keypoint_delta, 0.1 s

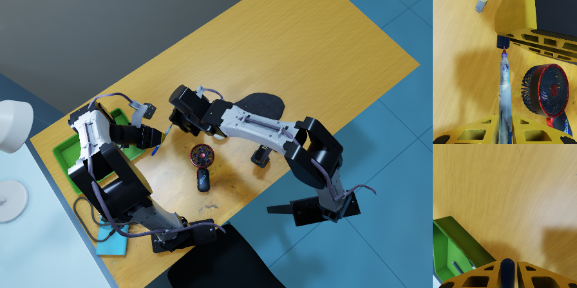R -135 785 289, -56 79 24, 68 60 -41, 9. L -184 778 231, 72 68 16, 68 -63 -36, 7. Camera 868, -1 97 26, 100 1 0

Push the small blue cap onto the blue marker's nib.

R493498487501504491487493499 L500499500496503504505494499
